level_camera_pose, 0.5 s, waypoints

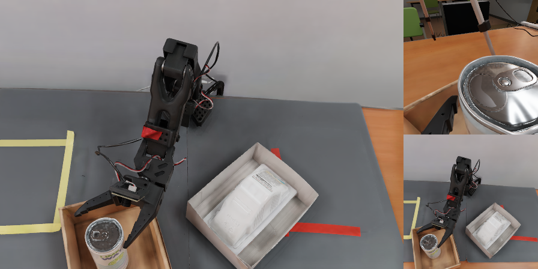R -72 566 196, -29 7 -95, -96 2 29, 77. Camera 686, 8 83 56, 100 -9 0
R482641299471507405404502529077

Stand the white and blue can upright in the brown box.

R485639304472512405404502529078
